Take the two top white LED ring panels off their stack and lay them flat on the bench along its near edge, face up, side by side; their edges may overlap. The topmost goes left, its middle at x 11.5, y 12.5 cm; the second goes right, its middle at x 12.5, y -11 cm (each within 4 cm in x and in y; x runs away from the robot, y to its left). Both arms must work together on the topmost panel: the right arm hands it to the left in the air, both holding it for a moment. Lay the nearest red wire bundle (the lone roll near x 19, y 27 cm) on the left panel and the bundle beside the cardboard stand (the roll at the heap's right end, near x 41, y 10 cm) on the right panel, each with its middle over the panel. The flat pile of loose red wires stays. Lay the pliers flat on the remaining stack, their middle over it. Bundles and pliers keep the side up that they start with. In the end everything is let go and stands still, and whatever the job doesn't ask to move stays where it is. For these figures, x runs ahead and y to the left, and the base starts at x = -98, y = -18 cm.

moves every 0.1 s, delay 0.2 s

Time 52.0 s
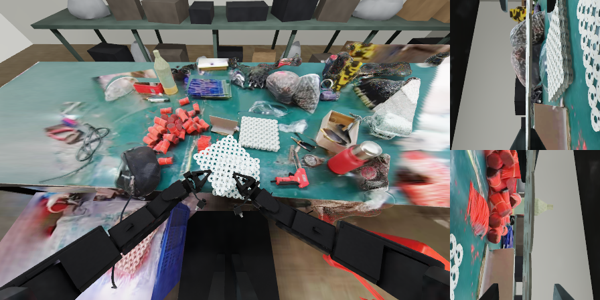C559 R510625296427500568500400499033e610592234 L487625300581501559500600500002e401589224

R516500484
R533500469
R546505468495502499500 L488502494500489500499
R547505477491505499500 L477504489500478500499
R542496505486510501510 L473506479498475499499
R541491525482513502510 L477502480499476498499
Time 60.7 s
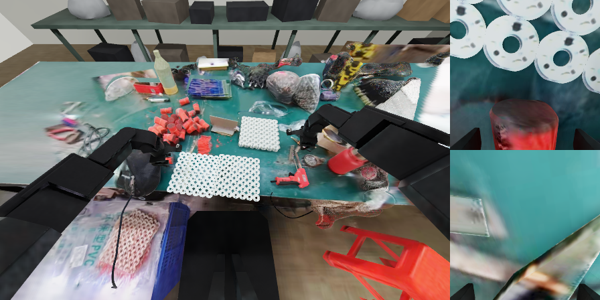C559 R610648348516599496523500597062e607554294 L430645320507600499514499401058e394573259

R502502499 L503500501
L503500501
L503501500
L503501500
L503500500
L503500500
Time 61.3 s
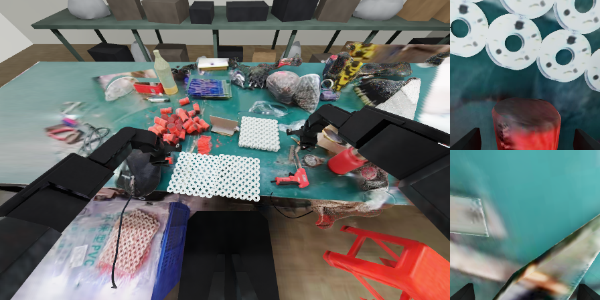C559 R610648348516599496523500597062e607554294 L430645320506600500514499401058e394573259

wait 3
R500500500
R499500500
R498500501500500499460 L500500500500500500464
R498500501500499500460 L500500500500500500464
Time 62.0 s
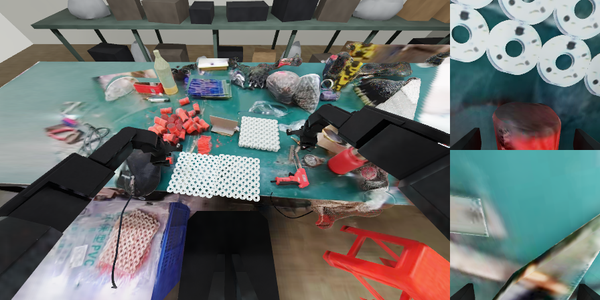C559 R610648348516599496523500597062e607554294 L431645321507600500514499401058e395573260

R497500501500499501460 L500500500500500500477
R499500500500500500462 L500500500500500500486
R500500500500500499463 L500500500500500500486
R500500500500500500463 L500500500500500500486
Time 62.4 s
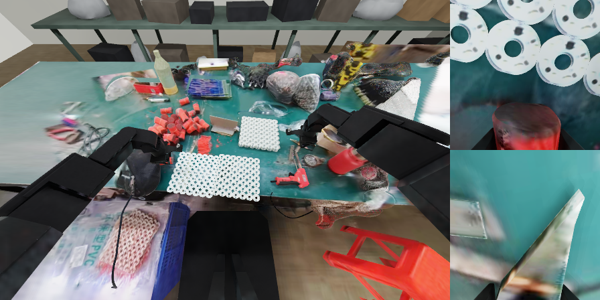C559 R609648348517599496523500597037e607554294 L431645320507600500513499401037e395573260

R499500500500500501463
R497489500 L500485500
R496478500 L499469500
R492471503 L497464502
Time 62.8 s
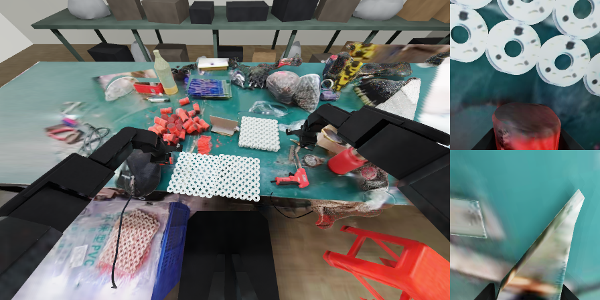C559 R610648348518598495523501597037e607554293 L431644320507600499514498401037e394573260

R500469501 L490465505503500502490
R504482498 L490473504503500502490
R504494499 L493481502e486480503
R505500497 L495489500e490483503
